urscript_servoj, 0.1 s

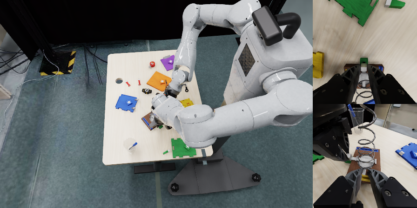R joints -39 -41 -18 -102 68 2 -25, 369 -72 30, 54 45 -71, 65 -76 0, 18. L joints 2 -81 47 -82 67 -36 -12, 372 1 35, 4 -10 -99, 84 53 -2, 15. Camera 428 470 1071, -4 -50 -86, -100 9 0
servoj([-0.6878, -0.7093, -0.3177, -1.7797, 1.1946, 0.0391, -0.4380]) # right
rq_move(197) # right
servoj([0.0422, -1.4201, 0.8156, -1.4283, 1.1764, -0.6338, -0.2179]) # left
rq_move(208) # left

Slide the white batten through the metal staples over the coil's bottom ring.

servoj([-0.6925, -0.7148, -0.3184, -1.7810, 1.1930, 0.0384, -0.4458]) # right
rq_move(220) # right
rq_move(255) # left
